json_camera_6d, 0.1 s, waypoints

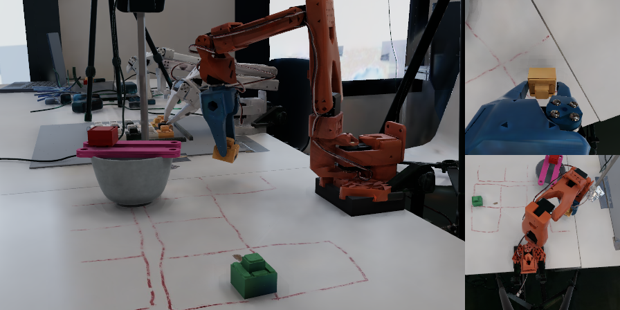R -9 -13 768, 11 97 23, 25 -25 93, 30. Camera 233, 0 -97 -25
{"arm": {"position": [-0.009, -0.013, 0.768], "rotation": [-0.961, 0.043, 0.273, 0.253, -0.253, 0.934], "gripper": 0.030}}

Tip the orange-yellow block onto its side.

{"arm": {"position": [-0.015, -0.015, 0.776], "rotation": [-0.884, -0.404, 0.234, 0.369, -0.297, 0.880], "gripper": 0.000}}
